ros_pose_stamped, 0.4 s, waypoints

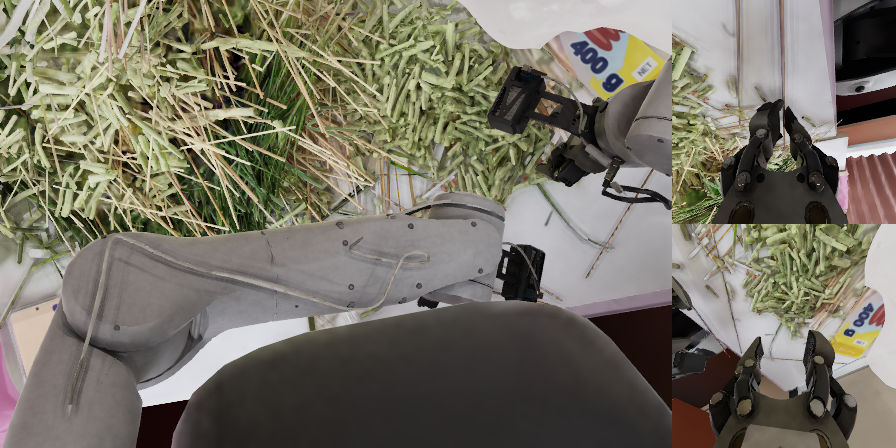R 385 -286 124, 15 21 -97, 80 -60 0, 58. L 263 -121 42, 0 0 -100, -93 36 0, 1. Camera 185 10 1033, 16 -2 -99, -15 -99 0
right_pose: {position: {x: 0.3854, y: -0.2865, z: 0.1242}, orientation: {x: -0.887, y: -0.444, z: -0.115, w: 0.058}}
right_gripper: {position: 0.0580}
left_pose: {position: {x: 0.2627, y: -0.1208, z: 0.0417}, orientation: {x: -0.566, y: 0.825, z: 0.002, w: 0.000}}
left_gripper: {position: 0.0008}

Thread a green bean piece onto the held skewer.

right_pose: {position: {x: 0.3747, y: -0.2690, z: 0.1221}, orientation: {x: -0.896, y: -0.425, z: -0.117, w: 0.055}}
right_gripper: {position: 0.0567}
left_pose: {position: {x: 0.2589, y: -0.0726, z: 0.0599}, orientation: {x: -0.636, y: 0.772, z: 0.000, w: -0.002}}
left_gripper: {position: 0.0000}
